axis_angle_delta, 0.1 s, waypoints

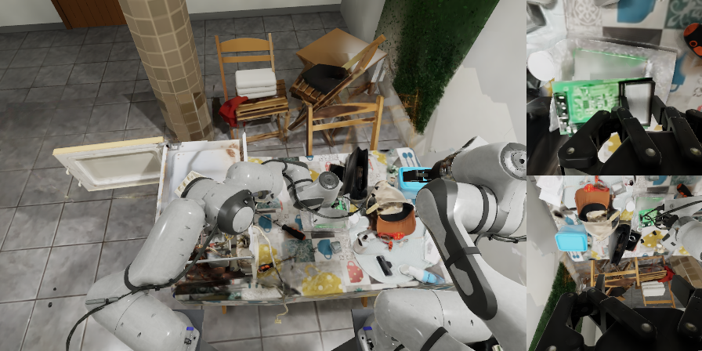R 349 -408 584, 48 0 -88, 1 100 1, 89. L 498 -203 115, 18 -8 -98, -9 99 -9, 37. Camera -137 34 1319, 56 1 -83, 0 -100 -1

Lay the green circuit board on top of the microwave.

left position: -0.2 0.0 -0.5; rotation: 0.42 0.25 -0.87 0.6; gripper: 0.0
